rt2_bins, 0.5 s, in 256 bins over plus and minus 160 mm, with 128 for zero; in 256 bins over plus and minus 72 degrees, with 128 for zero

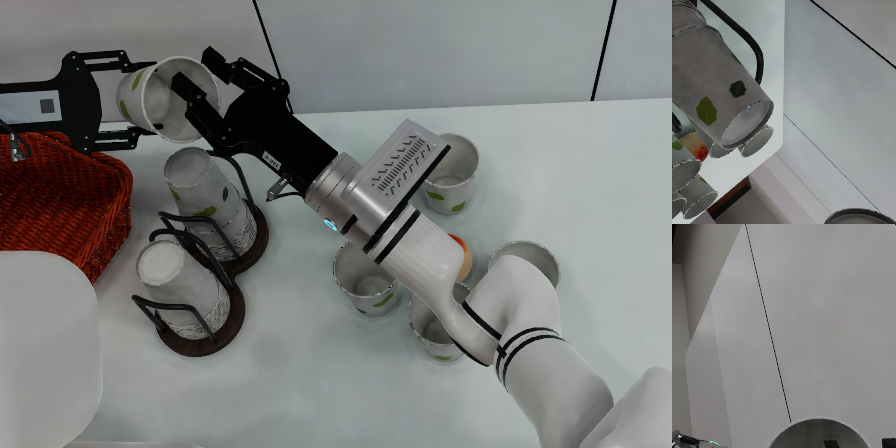R 420 26 312, 53 76 37, 85 -49 -20, 32. L 422 91 282, 31 -89 -34, 75 1 66, 49. Camera 5 -195 806, 47 16 -87, 7 -99 -15

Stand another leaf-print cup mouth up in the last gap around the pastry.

0 129 128 127 128 128 128 255 128 128 128 128 128 128 231
